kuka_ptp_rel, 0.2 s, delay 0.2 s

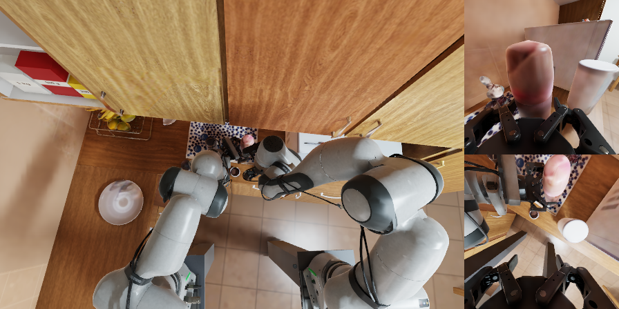R joints -1 39 23 -131 -27 159 21, 413 -68 303, -12 5 -99, 38 -92 -10, 89. L joints -25 85 8 -80 -134 118 163, 607 -39 150, 42 -83 -37, -90 -45 -1, 86. Camera 204 63 1457, 26 -1 -96, -3 -100 0

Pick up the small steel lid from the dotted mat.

L: PTP_REL {A1 -0.64, A2 -2.87, A3 1.42, A4 -5.84, A5 -0.54, A6 -2.17, A7 0.77}
L: GRIP(89.2)
